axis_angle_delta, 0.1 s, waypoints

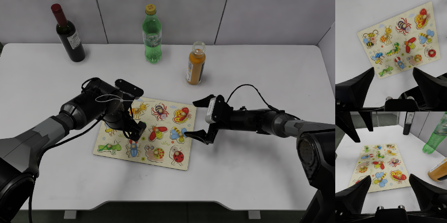R 361 -83 70, 23 83 -50, 96 -27 -1, 98. L 315 121 107, 9 -5 -99, -49 -87 0, 98. Camera 9 -3 847, 44 0 -90, 1 -100 1

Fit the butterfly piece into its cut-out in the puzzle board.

done
